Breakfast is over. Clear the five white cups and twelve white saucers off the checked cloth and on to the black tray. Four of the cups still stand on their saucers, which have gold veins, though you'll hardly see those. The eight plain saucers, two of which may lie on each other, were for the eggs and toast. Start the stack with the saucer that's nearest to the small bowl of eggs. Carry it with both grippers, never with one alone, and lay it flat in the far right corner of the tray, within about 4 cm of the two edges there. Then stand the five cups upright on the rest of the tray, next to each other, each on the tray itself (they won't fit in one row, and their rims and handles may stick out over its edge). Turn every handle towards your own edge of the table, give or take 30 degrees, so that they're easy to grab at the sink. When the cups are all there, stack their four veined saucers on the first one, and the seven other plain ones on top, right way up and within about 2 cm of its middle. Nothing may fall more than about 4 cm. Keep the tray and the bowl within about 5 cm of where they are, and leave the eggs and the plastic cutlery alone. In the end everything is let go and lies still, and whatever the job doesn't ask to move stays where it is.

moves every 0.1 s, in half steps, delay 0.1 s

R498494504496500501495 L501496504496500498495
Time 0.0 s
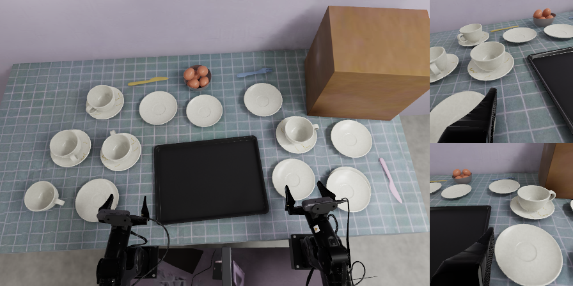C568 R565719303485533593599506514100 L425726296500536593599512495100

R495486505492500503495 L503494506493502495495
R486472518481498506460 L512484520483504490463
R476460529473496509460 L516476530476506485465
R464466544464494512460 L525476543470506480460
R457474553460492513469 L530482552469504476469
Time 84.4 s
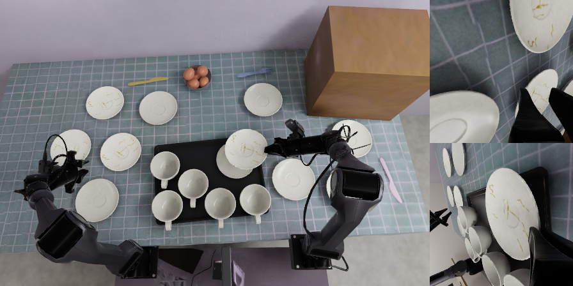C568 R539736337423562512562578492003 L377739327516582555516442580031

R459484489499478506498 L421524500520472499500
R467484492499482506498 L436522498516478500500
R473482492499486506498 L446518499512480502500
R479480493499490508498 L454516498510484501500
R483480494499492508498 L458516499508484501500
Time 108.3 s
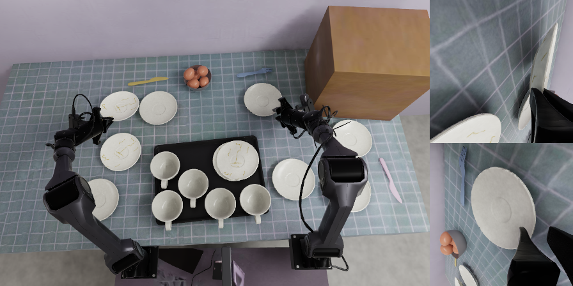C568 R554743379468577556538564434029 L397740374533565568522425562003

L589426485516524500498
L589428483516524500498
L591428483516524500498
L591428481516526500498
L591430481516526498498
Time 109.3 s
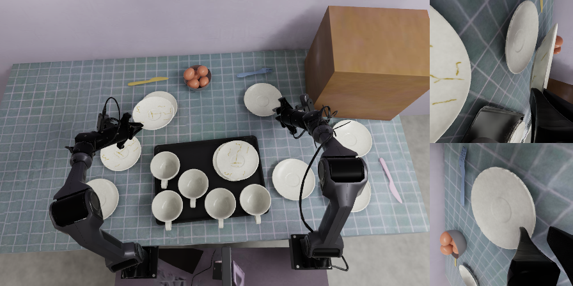C568 R554743379468577556538564434029 L430731362554562557537421550003

L594438476517528496498
L594440476517530496498
L592440473517530496498
L592442471515530496498
L592444471515530494498
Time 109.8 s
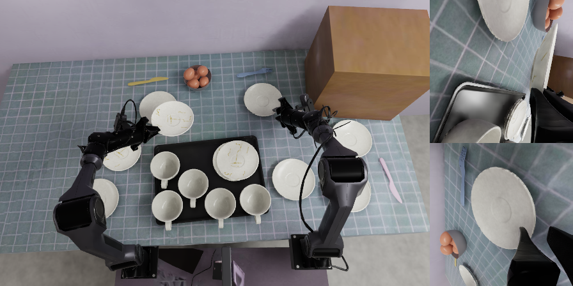C568 R554743379468577556538564434029 L447727356565559548544420540003

L595446470515532494498
L593448469517532494498
L593448469517534494498
L593450467515534494498
L595454468515534494498
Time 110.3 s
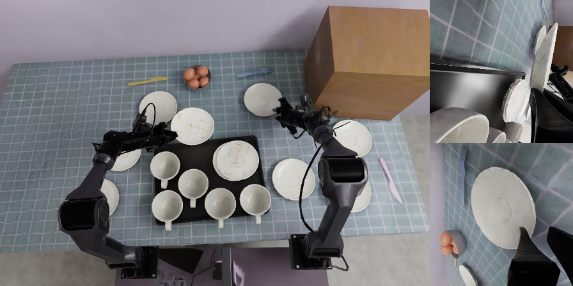C568 R554743379468577556538564434029 L463725349574557535549418529003

L595458470515534494498
L592466471513534494498
L590472471513534494498
L588480471511534493498
L588486471511534493498
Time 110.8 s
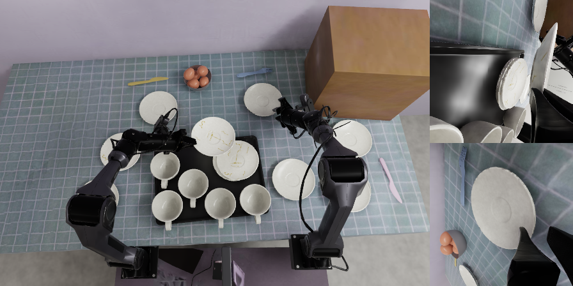C568 R554743379468577556538564434029 L480726342581556520553417516003

L580492476511532493498
L567496480509528493498
L554492487509522493498
L543488493509518493498
L535484496509516493498
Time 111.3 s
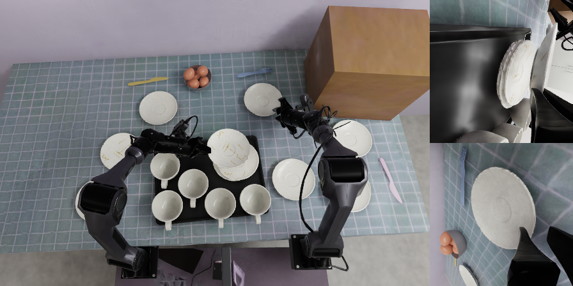C568 R554743379468577556538564434029 L492733337582556505556418507003

L531482498509514493498
L529478498509512493498
L527478497509510493498
L522472499509508493498
L522472499509508493498
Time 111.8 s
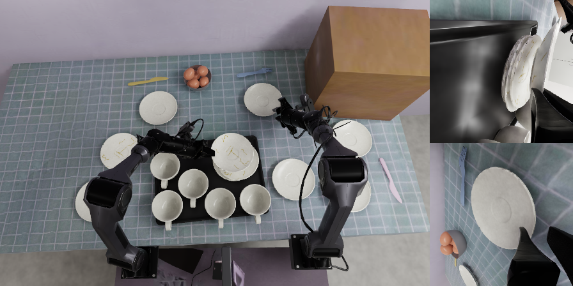C568 R554743379468577556538564434029 L495737335582557500557418504003

L522474501509508493498
L524476501509510493498
L522472503509508491498
L520466503509506491498
L518462502509506491498
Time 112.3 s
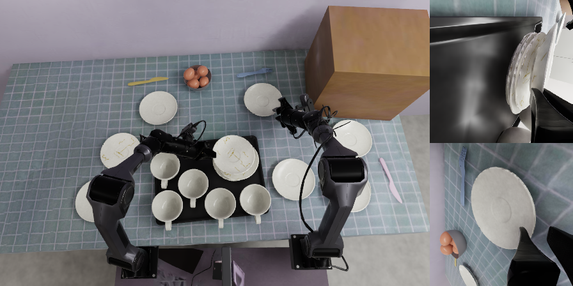C568 R554743379468577556538564434029 L496740335582557498557418503003

L518460502507504491498
L518460502507504491498
L518460502507504491498
L514466502507504493498
L508474501507502495498
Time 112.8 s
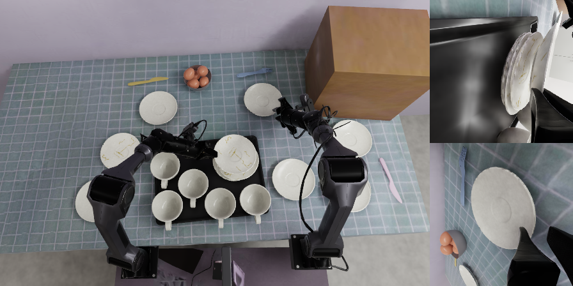C568 R554743379468577556538564434029 L497738335583556497556417501003

L504482502
L500490502
hold
hold
hold
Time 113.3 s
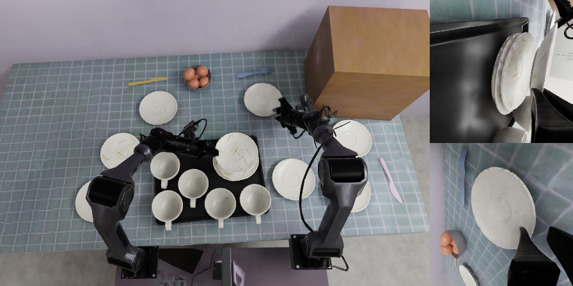C568 R554743379468577556538564434029 L498735335584554498554416499003

hold
L500506500500502500498
L500512500
L500524500500506500498
L500536500498510502498
L500542500496508501498
L498542500496504501498
L496538499
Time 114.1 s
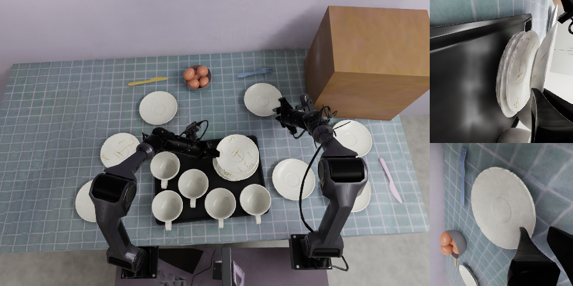C568 R554743379468577556538564434029 L499738335584554495553416496003

L496532501
L496526501
L494522501
L494520499497498508514
L494522497497500512511
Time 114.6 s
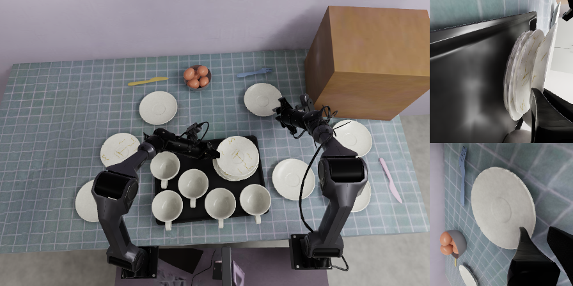C568 R554743379468577556538564434029 L499741335584553494553415494005

L494522497497498522507
L494522499500498530500
L492520503503498537500
L487516508505496539500
L472514511506494533500
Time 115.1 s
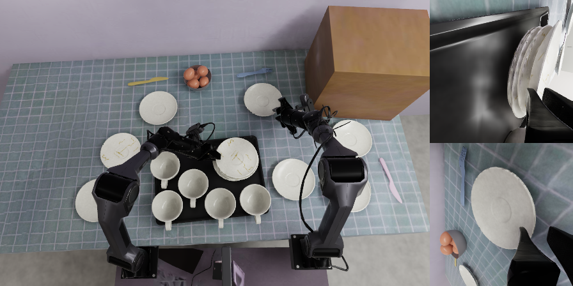C568 R554743379468577556538564434029 L499742334576564492564424494014

L458512513505494525500
L452490514504494517500
L452468516505494509500
L444448511507492505506
L437438506512490503506
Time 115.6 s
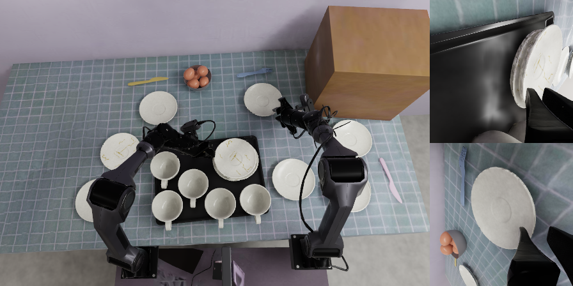C568 R554743379468577556538564434029 L493737335569572496572431492015

L429448503511488505515
L423464500509486505512
L415484499507484507509
L411492499505484509500
L409500499505482511500
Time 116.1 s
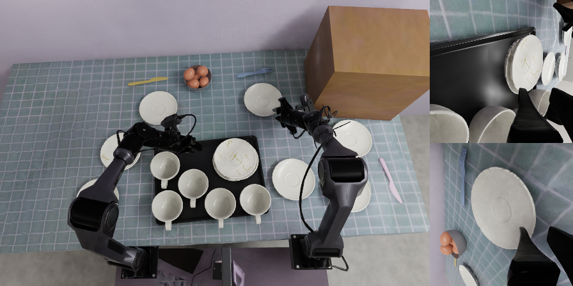C568 R554743379468577556538564434029 L480723336570571509572431491033

L407504498503482510500
L405510498503480510500
L405512498503480510500
L405516498501480510500
L405518498499480510500
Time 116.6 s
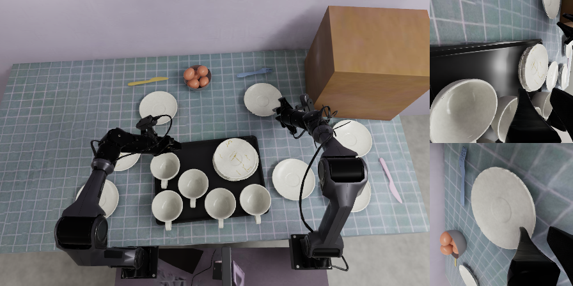C568 R554743379468577556538564434029 L462719336566573521575433498034

L404520496499478510500
L404522496497478512500
L404526494497478512500
L406528494495478509500
L406530494495476509500
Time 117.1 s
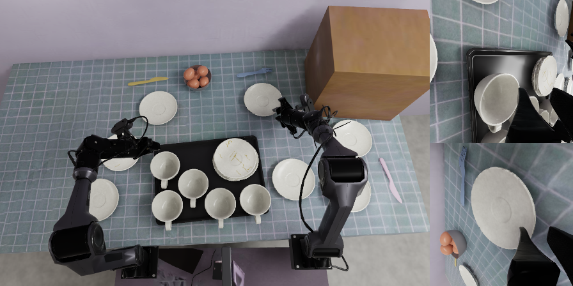C568 R554743379468577556538564434029 L444719335559575531577436508034

L406530492495476509500
L406532492493478509500
L406534490491478509500
L406538490491478507500
L406540492489478507500
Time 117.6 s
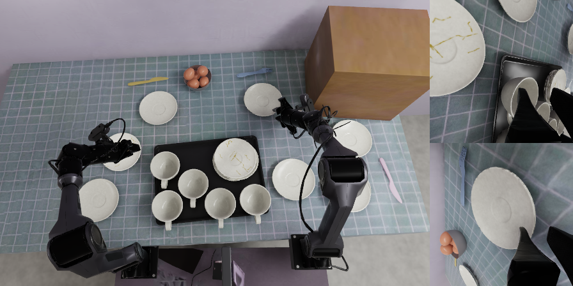C568 R554743379468577556538564434029 L427721334551577539576439521034

L406544492487480506500
L408548490487482504500
L408550490487482504500
L408554490486482502500
L412558491484484500500
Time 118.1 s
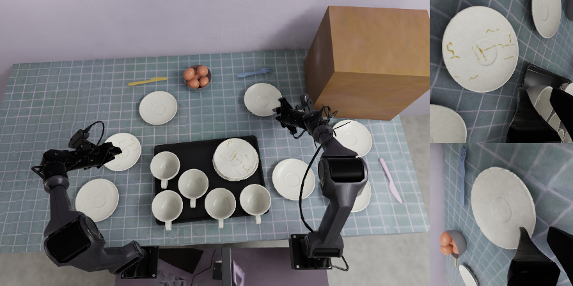C568 R554743379468577556538564434029 L410725333544579542574441533034

L414562491484484500500
L441550490488490500500
L449552489488492498500
L451552490488492498500
L453554490486492496500
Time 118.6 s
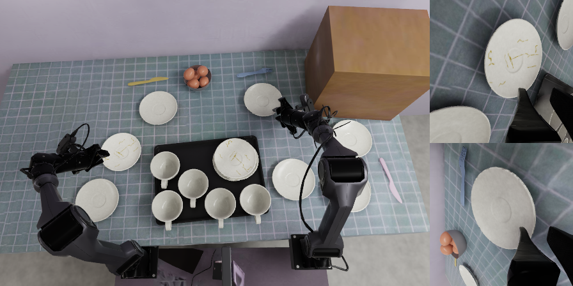C568 R554743379468577556538564434029 L398732333542581541570442542034

L459552491486494496500
L467550490488496497500
L473546491488496498500
L477542489490496499500
L479540491490496499500
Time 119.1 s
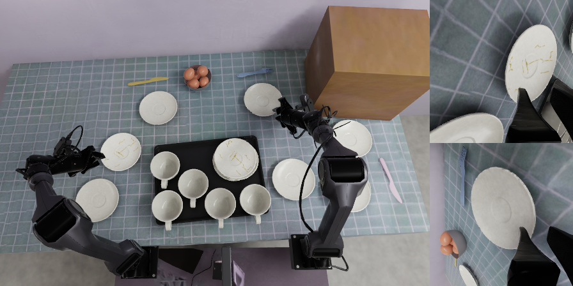C568 R554743379468577556538564434029 L392738332544581539567442547034

L481536490490496499500
L479536491490498499500
L479536489490498499500
L481538490490496499500
L485534488492498501500
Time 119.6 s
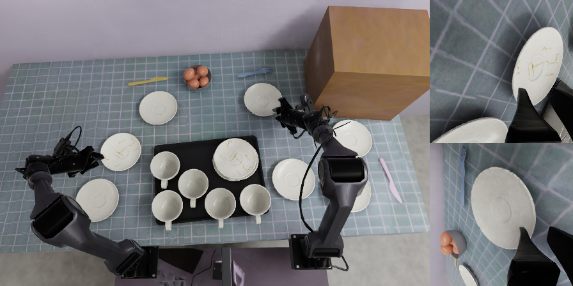C568 R554743379468577556538564434029 L390740332545581537565442548034

L487528488492498501500
L487526488494498501500
L487526490494498501500
L489526491494498501500
L489526491494498501500
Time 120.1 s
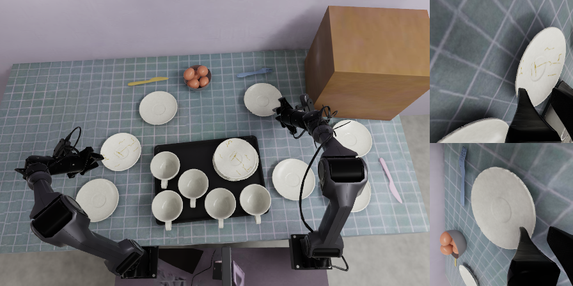C568 R554743379468577556538564434029 L390741332545581537565442549034

L491522493494498501500
L493514495
L494508497
L496504498
hold
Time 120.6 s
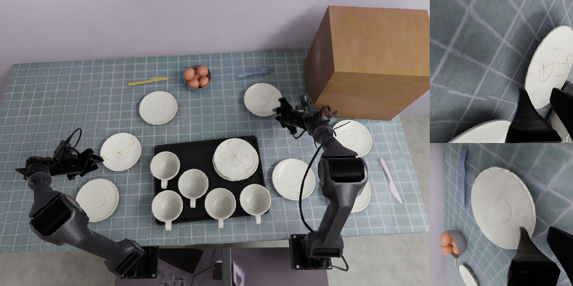C568 R554743379468577556538564434029 L389744331545582535566443550034

hold
hold
hold
L504506502
L505510505
L509520509
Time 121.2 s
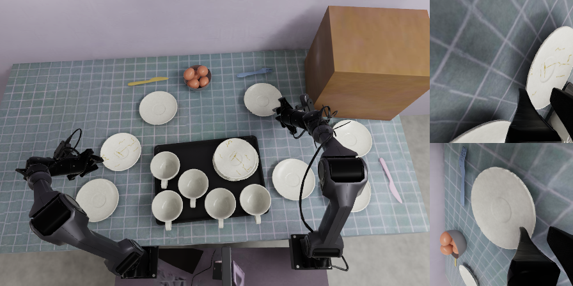C568 R554743379468577556538564434029 L388745331544583535565444551034

L515526512
L518528514
L518526516
L514522514
L511518511
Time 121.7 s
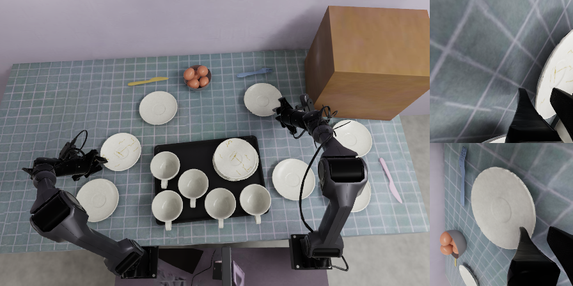C568 R554743379468577556538564434029 L390750332544583534565445552034

L509508509504502501489
L507502509502502500489
L507500507502502498494
L507498507
L505496507
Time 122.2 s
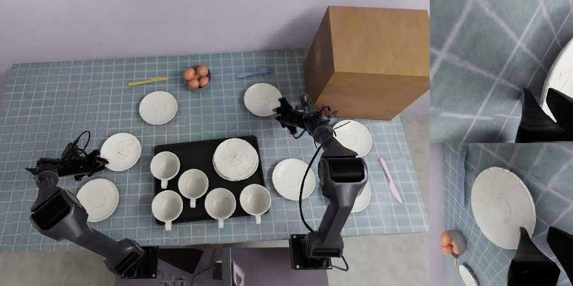C568 R554743379468577556538564434029 L391753332544583534565445552024

L505496507
L505496505502502500476
L503496504502502500476
L500498502502500500490
L499506496498500500492
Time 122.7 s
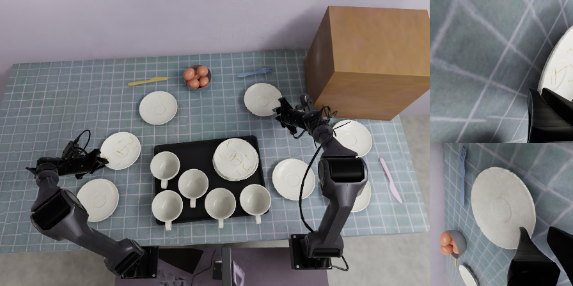C568 R554743379468577556538564434029 L392751334545582535565443550009

L496506498498498502492
L498506498498498502492
L499506496
L499504496
L499504496
L498504498
L500494498501500496492
L502484498505500493492
L504464501512496485492
L508444503521494478492
L513416506529490477492
L519396510535488480493
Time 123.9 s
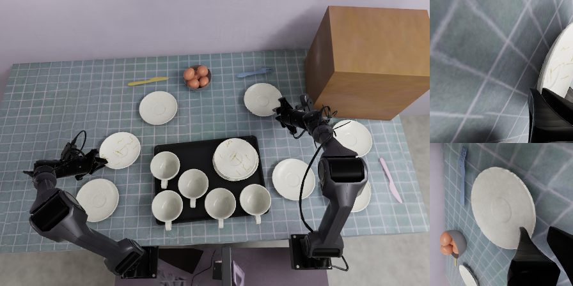C568 R554743379468577556538564434029 L392748333548578540559437550007

L533382512534490488495
L545376512529492494500
L563378512525498493500
L577388512521502493500
L587404511517508490497
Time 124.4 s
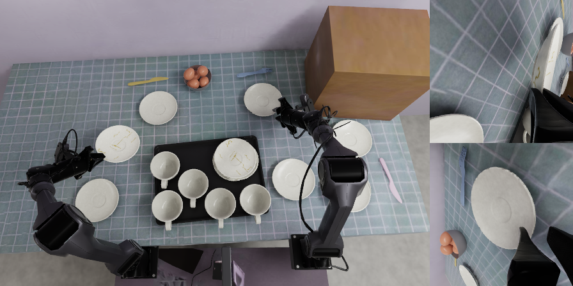C568 R554743379468577556538564434029 L397732334546569555552428547004

L592414510517512490497
L596422508515516490497
L598426506515518490497
L600432507514522488497
L600436505514524488497
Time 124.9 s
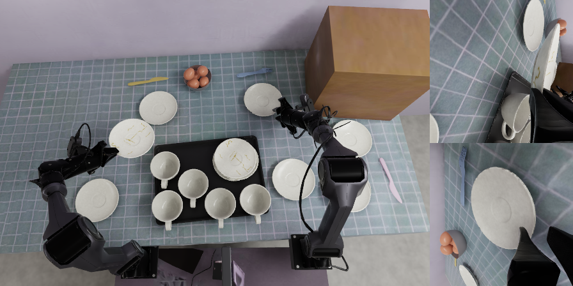C568 R554743379468577556538564434029 L413723335552566555552425541004

L602442505512526487497
L602444503512526487497
L605448501512528487497
L603450501512528487497
L603454501510528487497
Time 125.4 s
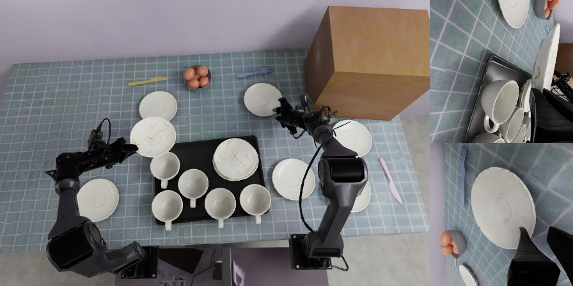C568 R554743379468577556538564434029 L431719336563563546554422532004

L601456501510528487497
L598460502510526487497
L596464506510526487497
L595468510510526487497
L595468510510526487497
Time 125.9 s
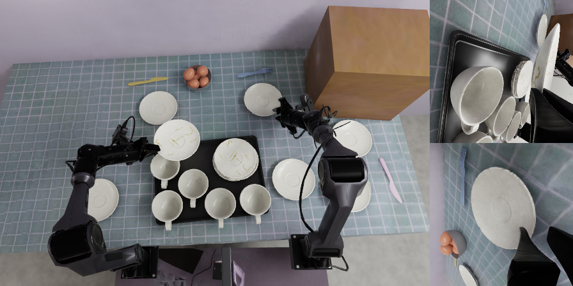C568 R554743379468577556538564434029 L451718334573560533555420523004

L595470510509524489497
L596472508509524489497
L594476508509524489497
L594478508508522487497
L594482508508522487497
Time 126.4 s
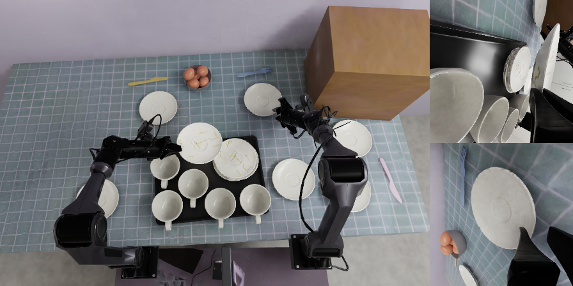C568 R554743379468577556538564434029 L468720334579558520556419515004

L594486508510522487497
L592490508509524489497
L590492507509522489497
L582496506509522489497
L570496507507518489497
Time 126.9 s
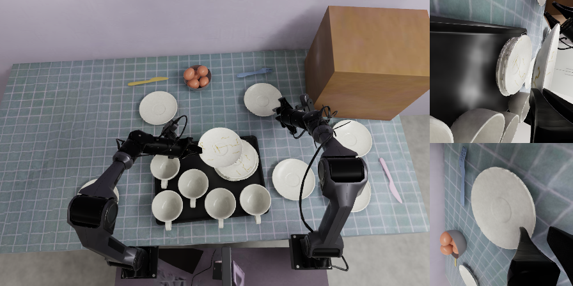C568 R554743379468577556538564434029 L485727334581557508557418508004

L556492507507516489497
L545488508507512489497
L537484507509510489497
L533480506509510489497
L530476506509510489497
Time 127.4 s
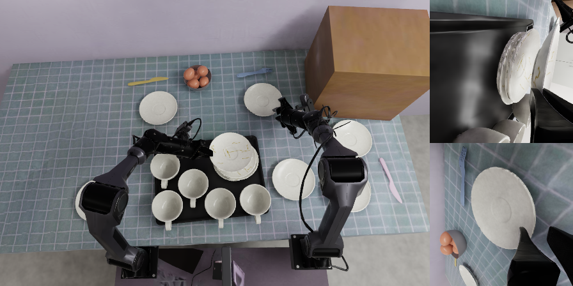C568 R554743379468577556538564434029 L493734334582558501558418505004

L527474508509508489497
L523470507507506489497
L523470507507506489497
L523470507507508489497
L526472505507508489497
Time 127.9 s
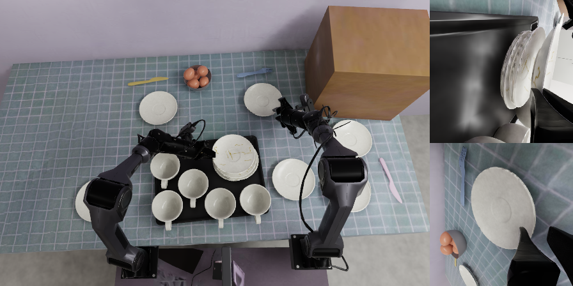C568 R554743379468577556538564434029 L495737334581558499558419504004

L522468505509506489497
L520464505509506489497
L517460506509504489497
L515460506507504489497
L515460506507504489497
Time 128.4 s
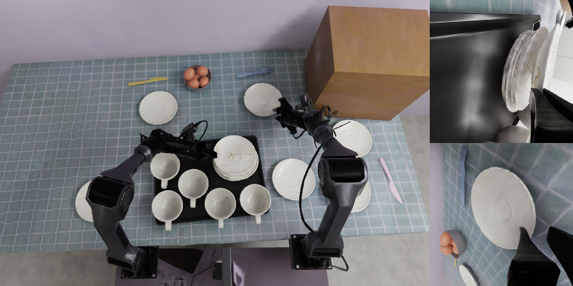C568 R554743379468577556538564434029 L496738334581558498559419503004

L515460506508504487497
L514464502505504489497
L508472497503504492497
L505482495502504496497
L502488496
